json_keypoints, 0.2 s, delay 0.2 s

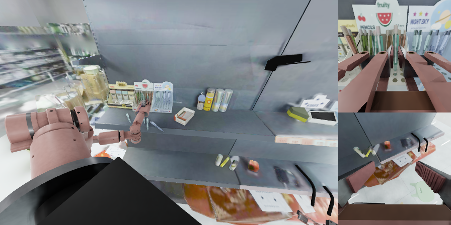R 566 -443 -216, 72 3 -69, 1 -100 -3, 81. L 602 618 90, 85 52 0, 52 -85 -1, 9. Base. Head 34 34. Camera 48 29 529, 67 46 -58, 57 -82 0
{"right": {"points": [479.8, -446.7, -132.4, 565.5, -392.7, -214.4, 566.9, -494.1, -217.0]}, "left": {"points": [499.4, 555.5, 89.7, 609.3, 605.6, 90.1, 594.4, 630.2, 90.4]}, "base": [0.0, 0.0, 0.000], "head": [0.599, 0.599]}

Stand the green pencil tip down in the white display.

{"right": {"points": [479.9, -446.6, -132.4, 565.6, -392.6, -214.3, 567.0, -494.0, -216.9]}, "left": {"points": [499.1, 554.8, 89.0, 613.0, 598.6, 89.5, 590.2, 635.9, 89.9]}, "head": [0.598, 0.599]}
